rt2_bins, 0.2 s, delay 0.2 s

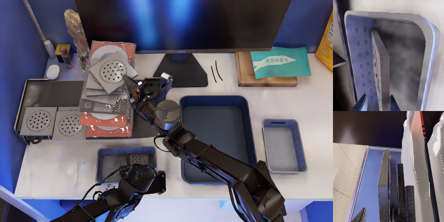R 530 60 282, 84 54 11, 13 1 -99, 26. L 342 73 72, 70 -5 -71, -71 6 -70, 23. Camera -7 3 1005, 51 -5 -86, -11 -99 0

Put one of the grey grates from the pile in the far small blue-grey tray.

0 127 129 129 129 128 129 179 122 128 139 128 128 128 186
